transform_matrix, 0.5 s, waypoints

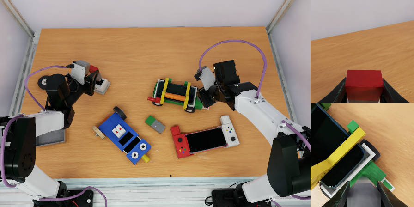R 380 -191 88, 42 27 -87, 53 -85 -1, 30. L 459 229 124, 87 -40 -28, -42 -91 1, 34. Camera 0 -3 863, 40 -1 -92, -1 -100 1
right matrix: 0.739 0.529 0.417 0.380 0.454 -0.848 0.273 -0.191 0.498 -0.012 -0.867 0.088; gripper: 0.030
left matrix: 0.252 -0.416 0.873 0.459 -0.110 -0.909 -0.402 0.229 0.961 0.006 -0.275 0.124; gripper: 0.034

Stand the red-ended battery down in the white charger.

right matrix: 0.741 0.523 0.422 0.379 0.451 -0.853 0.264 -0.191 0.497 -0.006 -0.867 0.088; gripper: 0.015
left matrix: 0.255 -0.413 0.874 0.454 -0.108 -0.911 -0.398 0.230 0.961 0.007 -0.277 0.118; gripper: 0.023
